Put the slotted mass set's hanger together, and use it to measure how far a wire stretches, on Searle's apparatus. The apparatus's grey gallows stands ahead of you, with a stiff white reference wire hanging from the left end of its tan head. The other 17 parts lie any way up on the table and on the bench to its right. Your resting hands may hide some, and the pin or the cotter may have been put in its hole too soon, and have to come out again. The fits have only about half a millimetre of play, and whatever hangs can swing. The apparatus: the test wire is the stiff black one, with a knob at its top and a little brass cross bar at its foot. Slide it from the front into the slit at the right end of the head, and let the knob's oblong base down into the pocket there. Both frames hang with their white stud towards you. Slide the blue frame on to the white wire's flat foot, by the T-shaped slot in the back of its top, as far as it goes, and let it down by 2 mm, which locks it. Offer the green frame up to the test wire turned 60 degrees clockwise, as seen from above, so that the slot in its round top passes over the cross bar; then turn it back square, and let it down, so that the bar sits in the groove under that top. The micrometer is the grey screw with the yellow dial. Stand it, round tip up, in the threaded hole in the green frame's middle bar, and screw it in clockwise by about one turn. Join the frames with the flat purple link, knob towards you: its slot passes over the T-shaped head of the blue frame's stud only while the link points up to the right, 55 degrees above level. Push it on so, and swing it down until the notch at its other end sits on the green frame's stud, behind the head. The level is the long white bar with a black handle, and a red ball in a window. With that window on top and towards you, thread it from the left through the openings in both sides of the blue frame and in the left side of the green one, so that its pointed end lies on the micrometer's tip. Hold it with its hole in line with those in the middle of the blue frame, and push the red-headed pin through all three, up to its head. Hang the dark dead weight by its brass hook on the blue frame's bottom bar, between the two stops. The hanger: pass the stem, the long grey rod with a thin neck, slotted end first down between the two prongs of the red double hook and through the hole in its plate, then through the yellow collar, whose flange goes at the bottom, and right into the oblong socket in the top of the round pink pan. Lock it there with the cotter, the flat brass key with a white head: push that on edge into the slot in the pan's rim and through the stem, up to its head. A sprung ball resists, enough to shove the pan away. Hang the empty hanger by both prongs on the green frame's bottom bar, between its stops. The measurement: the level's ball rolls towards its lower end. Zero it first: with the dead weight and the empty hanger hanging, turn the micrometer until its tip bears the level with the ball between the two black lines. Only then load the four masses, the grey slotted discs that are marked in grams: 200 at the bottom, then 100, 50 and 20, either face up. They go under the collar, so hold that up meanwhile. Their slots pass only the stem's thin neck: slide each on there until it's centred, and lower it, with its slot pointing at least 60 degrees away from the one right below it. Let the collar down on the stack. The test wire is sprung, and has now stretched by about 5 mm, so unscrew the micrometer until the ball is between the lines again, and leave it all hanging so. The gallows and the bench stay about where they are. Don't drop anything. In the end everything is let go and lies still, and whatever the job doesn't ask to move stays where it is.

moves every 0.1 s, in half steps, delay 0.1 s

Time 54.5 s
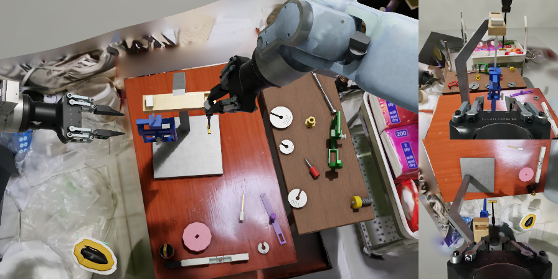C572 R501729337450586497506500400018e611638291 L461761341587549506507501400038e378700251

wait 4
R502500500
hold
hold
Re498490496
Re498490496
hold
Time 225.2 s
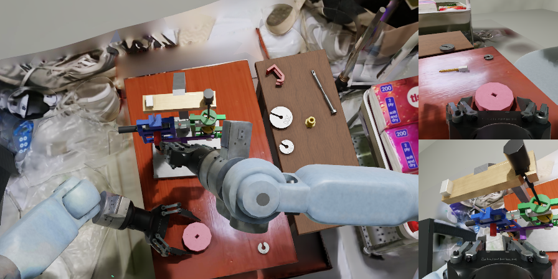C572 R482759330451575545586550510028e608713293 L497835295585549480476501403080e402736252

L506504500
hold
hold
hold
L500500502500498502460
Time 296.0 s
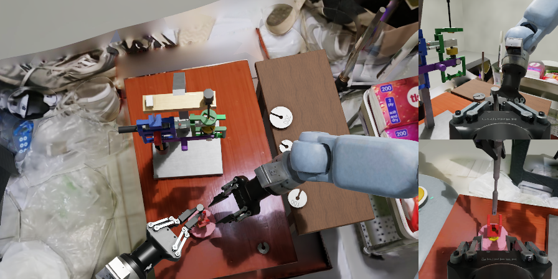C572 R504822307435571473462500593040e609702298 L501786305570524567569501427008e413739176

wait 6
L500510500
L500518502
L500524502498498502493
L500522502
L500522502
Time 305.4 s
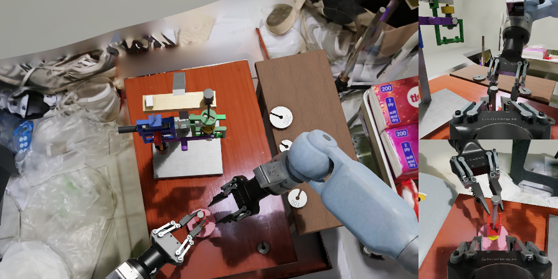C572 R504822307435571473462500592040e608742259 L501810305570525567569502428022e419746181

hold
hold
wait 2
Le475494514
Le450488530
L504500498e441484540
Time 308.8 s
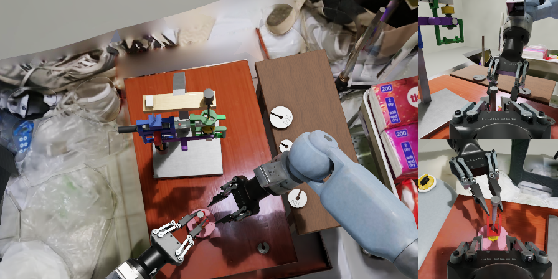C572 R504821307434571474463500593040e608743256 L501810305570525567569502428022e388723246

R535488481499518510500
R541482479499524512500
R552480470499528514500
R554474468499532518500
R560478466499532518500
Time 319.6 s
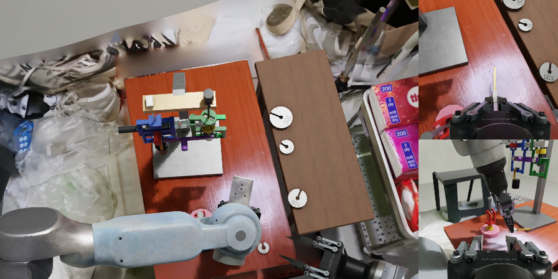C572 R542805288413535536538501592040e633713203 L521822313512594531596497474009e424731277

L425436548506534496493
L422450526506526500493e412410504
L428464507504520500493e430416501
L432472497504518500493
L452482500502510502493
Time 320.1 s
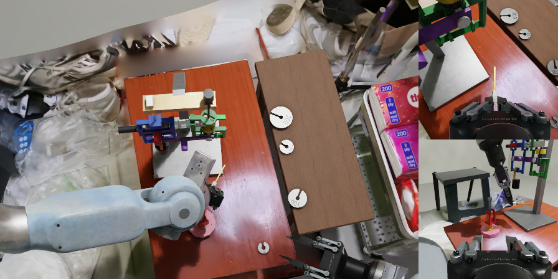C572 R542805288413535536538501592040e633713203 L504810320523593530587495450009e403712278

L457484487502512502493e464446495
L448482478502518500493e453430487
L424480480504518502493
L453486485502510502493
L464494469500514502493e475452488
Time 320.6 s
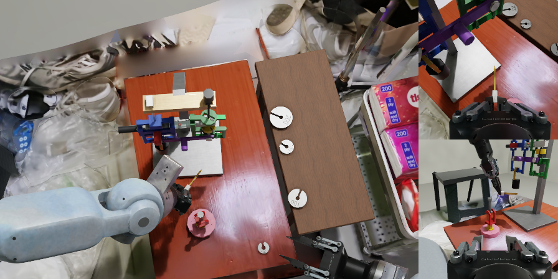C572 R542805288413535536538501592040e633713203 L489805317526592530580497440009e391698272

L464494452502522502493e471440484
L444496446502524504493
L469498464500514502493
L475512464500516502493
L476524452500526502493e494464498
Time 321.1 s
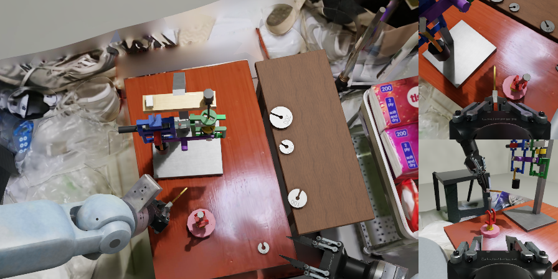C572 R542805288413535536538501592040e633713203 L481805307529592527568499427009e384688267

L468528448498522502493e496460504
L475540466500524502493
L482558471500526502493
L480566475498524504493
L486568479498520504493
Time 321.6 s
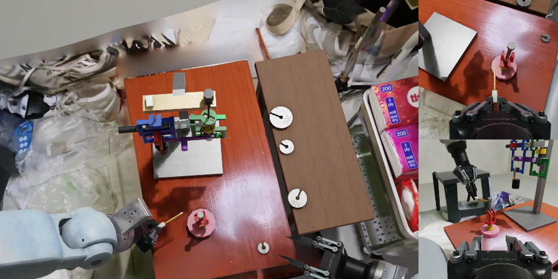C572 R542805288413535536538501592040e633713203 L476814297534592520550500413009e384684268

L491564489498518502493
L493558488498516502493e526516530
L492546495500512502493e524514524
L496534494500508502493
L500528498
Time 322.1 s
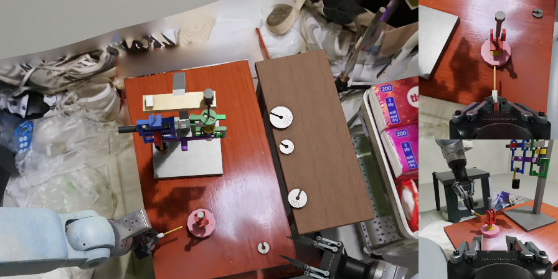C572 R542805288413535536538501592040e633713203 L474828294534593514537500407009e389688274

L506524502
L506520504
L506516506
L506514506
L506514504500502500493
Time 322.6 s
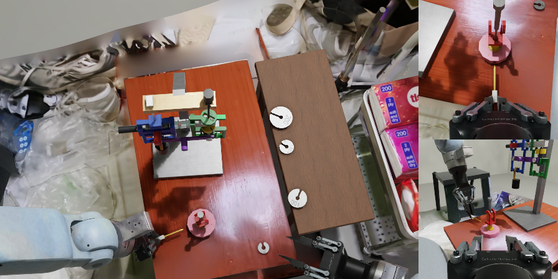C572 R542805288413535536538501592040e633713203 L474833294534593513536500407009e392692276

L508514505
L506510504
L504504502
hold
L504500502
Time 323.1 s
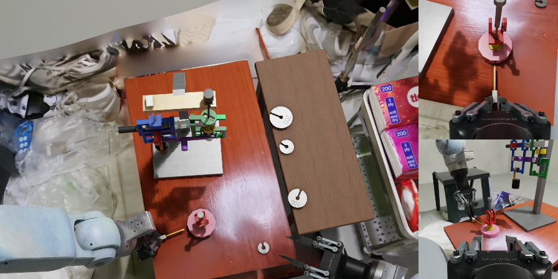C572 R542805288413535536538501592040e633713203 L475835295534593513535500406009e393693277

L504500502
hold
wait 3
R492502505500496498500
R485504511500490494500
R471506518499482490500
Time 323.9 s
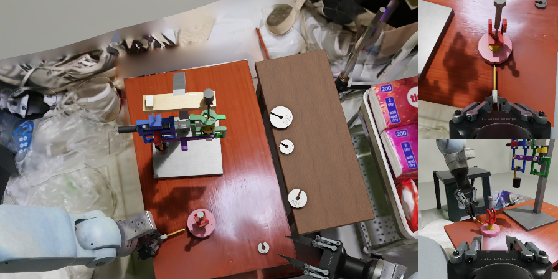C572 R541806288413537534537501593040e633714205 L475835295534593513535500406009e393694277

R460506523501476488500
R452504530501470486500
R448506534501468484500
R447506540503468484500
R445508536503466484500
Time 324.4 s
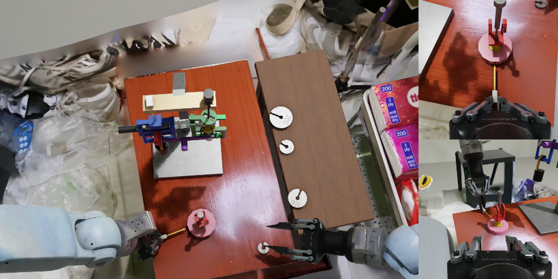C572 R532809294414549512513498599040e632721219 L475835295534593513535500406009e393694277

R447510536501466484500
R447510540501468484500
R447510540501468484500
R447510538501468484500
R449510538501468484500
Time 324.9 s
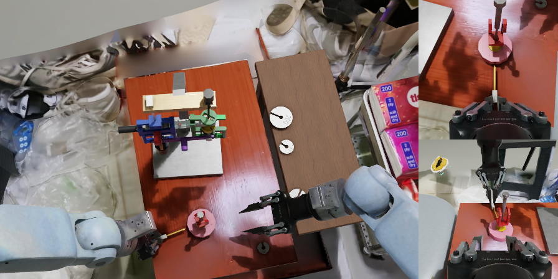C572 R519813302423563487482499598040e623734239 L475835295534593513535500406009e393694277

R452510536501470484500
R470506524501482490500
R475512510500490494500
R478524498498492494500
R470520498500492498500
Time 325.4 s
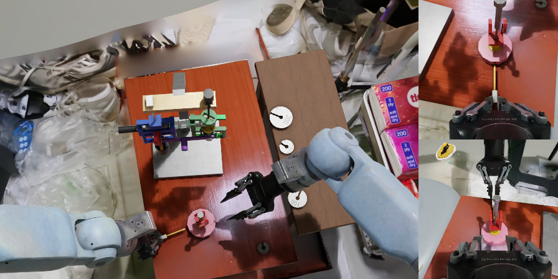C572 R510816308434570474464501593040e612740256 L475835295534593513535500406009e393694277

R480516499500494498500e486498529
R488510499e498492524
R492508499
R492510497
R490512495
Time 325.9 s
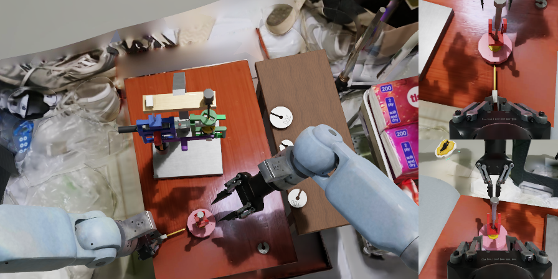C572 R506819308435571472461502592040e609741260 L475835295534593513535500406009e393694277

R487512493
R487512493
R489510493e499498508
R496506494e501496508
hold
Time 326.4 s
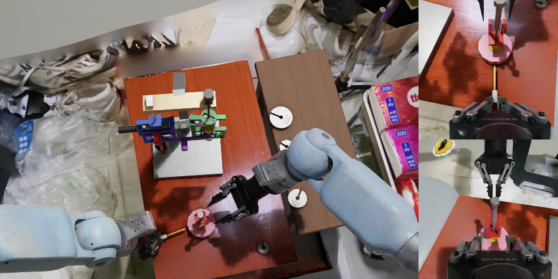C572 R503822306435571472461502592040e607742261 L475835295534593513535500406009e393694277

hold
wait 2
R490510497
R481518493500498498500
R479518491
R488508497
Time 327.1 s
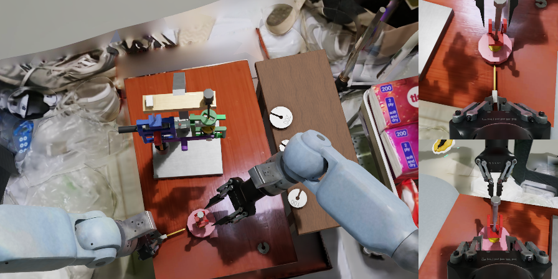C572 R501824306436571471460502592040e606742261 L475835295534593513535500406009e393694277

R492510497
R490510497
R487512493
R490512495
R489512493
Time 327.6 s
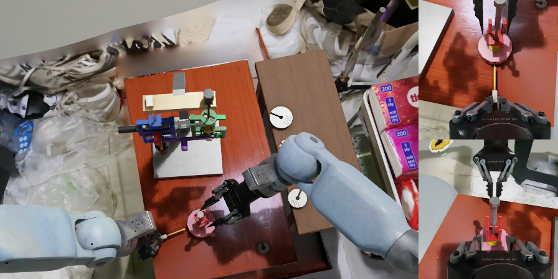C572 R499826305436572471460502592040e604744262 L475835295534593513535500406009e393694277

R489512493
R494508494
R498502496
hold
hold
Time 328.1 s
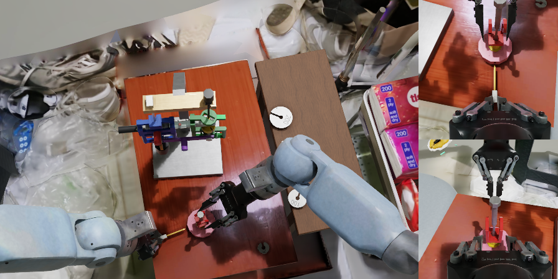C572 R498828304436571471460502592040e603744262 L475835295534593513535500406008e393694277

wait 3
R498500498500500500460
R498500498500500500460
R500500500500502500472
R500500500500502500475
R500500500500500500475
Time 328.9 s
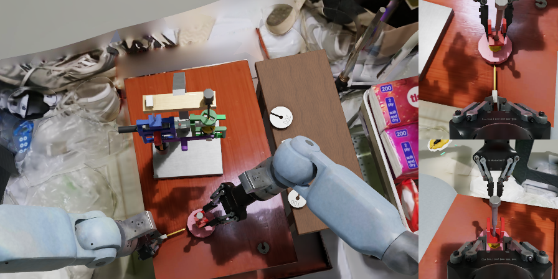C572 R498828304436571471461502592026e603744261 L475835295534593513535500406008e394694277

R500500500500500500475
hold
hold
hold
hold
R500502500
R498502498
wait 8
L502502500
L502502500498500504493
L504502500496500506493
L506502502498500504493
L504502504498498504493
L502504502498498506493
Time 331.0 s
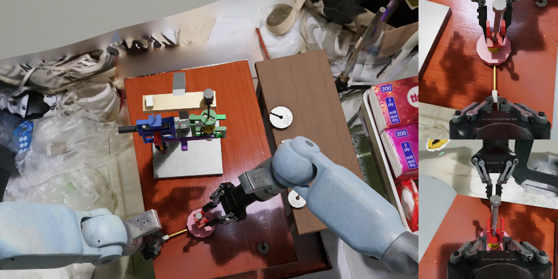C572 R497828304436571471461502592026e603744261 L476836294531594511536499407008e395694279

L502500502
hold
hold
hold
L496500500
L496500502
L496500502
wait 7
